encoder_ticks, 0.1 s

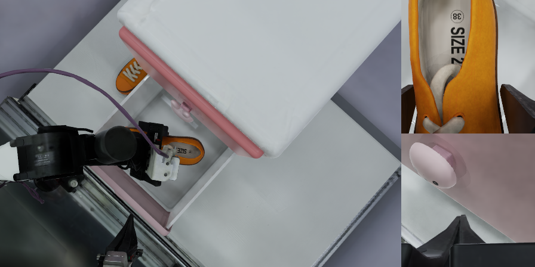R joints 97 63 28 18 58 14, 103 0 187, 78 61 -17, 62 -79 1, 0. L joints -38 85 86 -45 8 16, 303 52 262, 47 -55 -69, -81 -57 -9, 72. Camera 364 -12 870, 4 4 -100, 68 -74 0
3153,2763,2364,2250,2706,2206,0,1613,3015,3024,1539,2137,2228,72

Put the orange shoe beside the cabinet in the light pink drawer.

3153,2763,2364,2250,2706,2206,0,1659,3029,2933,1630,2243,2307,31
